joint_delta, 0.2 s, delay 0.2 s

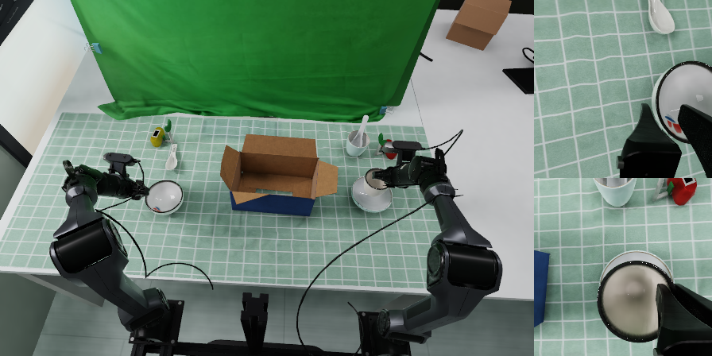R joints -5 94 -67 4 43 -9, 395 -322 126, 41 2 -91, 1 -100 -2, 8. L joints 34 94 -58 -34 49 62, 329 407 85, 39 -22 -89, -17 -97 16, 34. Camera -121 29 938, 52 1 -85, 6 -100 3

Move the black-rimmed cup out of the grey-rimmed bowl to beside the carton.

R544351614477499585492 L500500500500500500501
